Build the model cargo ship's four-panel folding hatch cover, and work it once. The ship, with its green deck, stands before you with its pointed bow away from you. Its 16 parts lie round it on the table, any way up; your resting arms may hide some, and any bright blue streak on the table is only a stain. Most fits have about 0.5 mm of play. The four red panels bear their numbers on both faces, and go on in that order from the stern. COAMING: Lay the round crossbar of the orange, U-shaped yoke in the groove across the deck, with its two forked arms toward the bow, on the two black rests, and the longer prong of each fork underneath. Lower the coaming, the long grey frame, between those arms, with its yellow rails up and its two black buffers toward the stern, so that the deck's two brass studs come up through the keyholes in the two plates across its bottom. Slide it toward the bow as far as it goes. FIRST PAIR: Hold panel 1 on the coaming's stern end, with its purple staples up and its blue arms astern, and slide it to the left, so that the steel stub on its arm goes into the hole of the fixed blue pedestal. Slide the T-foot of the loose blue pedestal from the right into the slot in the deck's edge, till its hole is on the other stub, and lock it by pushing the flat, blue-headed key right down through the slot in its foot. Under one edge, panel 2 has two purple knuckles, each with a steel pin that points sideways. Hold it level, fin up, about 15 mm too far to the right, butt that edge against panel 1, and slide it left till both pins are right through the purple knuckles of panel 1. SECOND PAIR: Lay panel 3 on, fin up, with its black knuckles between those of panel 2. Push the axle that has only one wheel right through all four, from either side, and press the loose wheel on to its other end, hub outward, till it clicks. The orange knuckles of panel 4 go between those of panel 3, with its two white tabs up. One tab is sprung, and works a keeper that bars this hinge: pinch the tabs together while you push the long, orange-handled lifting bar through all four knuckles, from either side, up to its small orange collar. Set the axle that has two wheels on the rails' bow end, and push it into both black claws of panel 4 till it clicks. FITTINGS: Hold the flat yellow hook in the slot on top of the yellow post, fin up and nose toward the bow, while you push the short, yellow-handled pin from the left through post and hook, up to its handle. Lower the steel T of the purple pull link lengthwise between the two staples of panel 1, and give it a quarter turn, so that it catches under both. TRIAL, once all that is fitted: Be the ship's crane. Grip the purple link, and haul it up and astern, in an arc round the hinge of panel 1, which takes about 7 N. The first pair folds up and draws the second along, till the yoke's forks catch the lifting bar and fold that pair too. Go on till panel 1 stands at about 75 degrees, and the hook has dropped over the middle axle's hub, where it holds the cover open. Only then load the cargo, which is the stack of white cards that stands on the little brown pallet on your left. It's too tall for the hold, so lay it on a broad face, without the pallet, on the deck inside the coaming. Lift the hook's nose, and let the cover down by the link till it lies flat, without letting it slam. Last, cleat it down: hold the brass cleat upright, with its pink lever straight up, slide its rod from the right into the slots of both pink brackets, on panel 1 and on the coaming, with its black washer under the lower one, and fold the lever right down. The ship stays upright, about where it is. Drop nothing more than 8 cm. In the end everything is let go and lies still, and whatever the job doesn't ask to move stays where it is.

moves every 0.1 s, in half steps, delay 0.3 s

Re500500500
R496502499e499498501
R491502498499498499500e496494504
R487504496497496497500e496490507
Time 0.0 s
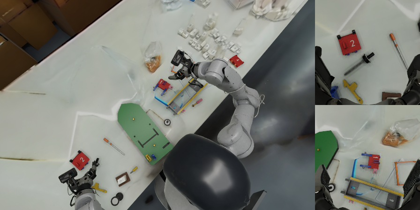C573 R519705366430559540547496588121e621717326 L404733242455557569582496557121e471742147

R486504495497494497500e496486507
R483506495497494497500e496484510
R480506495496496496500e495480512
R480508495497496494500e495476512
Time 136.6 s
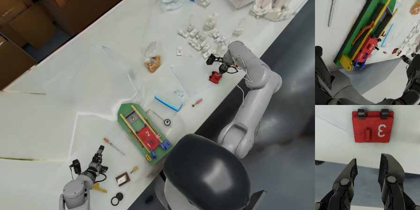C573 R615772394505600499553499585035e613665329 L427738258515576563501436577119e447657149

R500526500
R501540499
R500548500
R501540499
R501528499
R501514499
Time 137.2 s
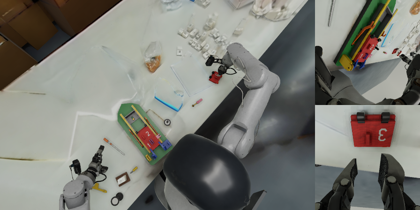C573 R615777395504600499553499585035e613668331 L427738258515576563501436577119e447657149

R500506500
hold
hold
hold
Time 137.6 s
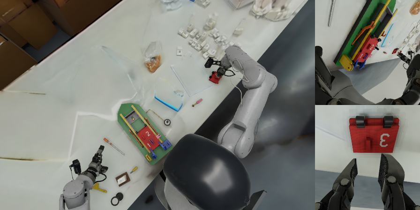C573 R615782394504600499553499585035e613671332 L427738258515576563501436577119e447657149

R501518499
R503536497501502501500
R503544494
R504544496
R501538499
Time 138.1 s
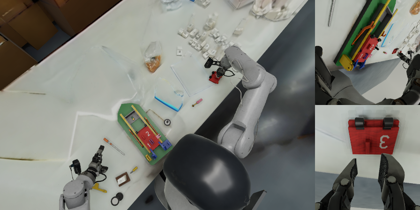C573 R615784394504600499553499585035e613672332 L427738258515576563501436577119e447657149

R503532497
R501518499
R501508499
hold
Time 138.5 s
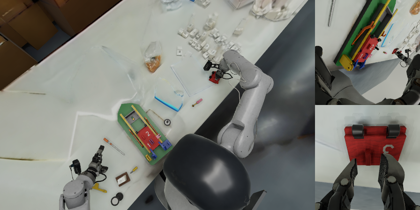C573 R615792394503600499554499584035e613677333 L427738258515576563501436577119e447657149

hold
hold
R500500500501500501465
R500500500501500501465
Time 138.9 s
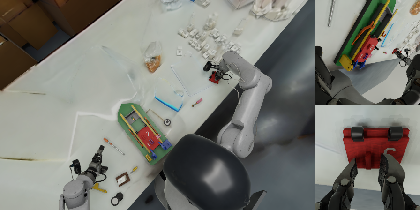C573 R615793394504600499554499584035e613678334 L427738258515576563501436577119e447657149

R501500499500500500478
R501500499499500499493
R503500500499500499493
R503500500500500500493
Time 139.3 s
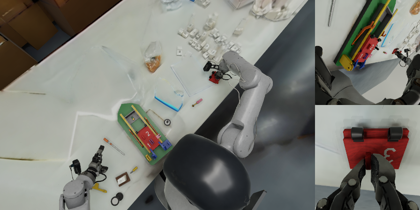C573 R615793394503600500554499584008e613678334 L427738258515576563501436577119e447657149

hold
R501500499
hold
hold
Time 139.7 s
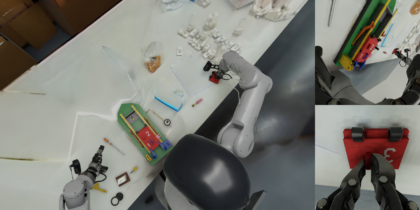C573 R615793394503600500554499584008e613678334 L427738258515576563501436577119e447657149

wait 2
R500482500
R500464500
R476448491500488500493
R452442481500476500493
R413446459501456501493
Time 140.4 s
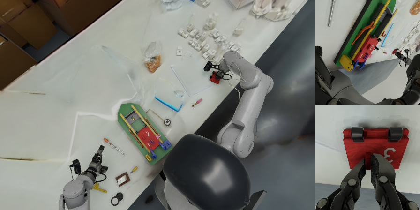C573 R616791393503600499554499584008e614676333 L427738258515576563501436577119e447657149

R388454441501442501493
R374460431499436501493
R372462432499434501493
R368466431500434503493
